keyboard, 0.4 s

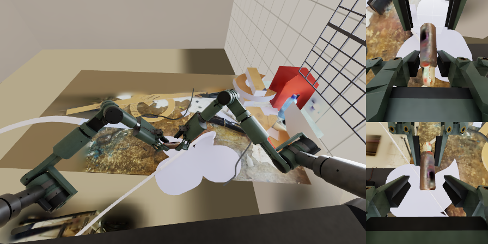R -26 664 444, -56 82 -6, -11 1 99, 61. L -82 676 440, 57 82 5, 9 -1 -100, 31. Base. Head -6 49. Camera 821, 0 75 66, 100 -1 0

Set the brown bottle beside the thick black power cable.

R> d85 r11 w8 k1 e12 L> a62 f3 w3 q3 x31
